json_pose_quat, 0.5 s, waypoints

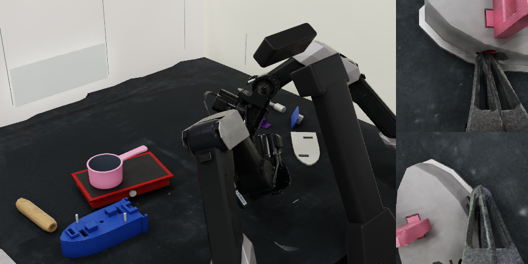R 368 -14 29, 1 58 -82, 88 -39 -27, 0. L 290 -3 19, 70 -23 -68, -9 -97 24, 0. Camera -491 881 843, 64 -60 -49, -68 -73 0
{"right": {"position": [0.368, -0.014, 0.029], "rotation": [0.259, -0.820, -0.486, -0.158], "gripper": 0.000}, "left": {"position": [0.290, -0.003, 0.019], "rotation": [0.130, 0.916, 0.007, 0.380], "gripper": 0.000}}

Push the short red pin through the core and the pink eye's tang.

{"right": {"position": [0.367, -0.014, 0.029], "rotation": [0.260, -0.819, -0.486, -0.158]}, "left": {"position": [0.284, -0.005, 0.022], "rotation": [0.135, 0.918, 0.005, 0.372]}}
